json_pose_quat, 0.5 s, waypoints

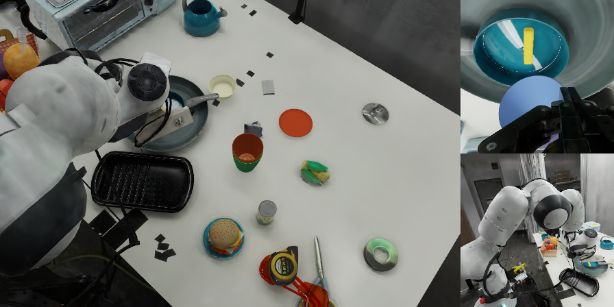R 652 2 90, 34 39 -85, -78 62 -3, 4. Camera 192 -431 929, 43 17 -88, 39 -92 1
{"arm": {"position": [0.652, 0.002, 0.090], "rotation": [0.249, -0.420, 0.866, 0.105], "gripper": 0.004}}

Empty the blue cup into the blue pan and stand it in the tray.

{"arm": {"position": [0.566, -0.016, 0.133], "rotation": [0.051, -0.468, 0.882, -0.035], "gripper": 0.000}}
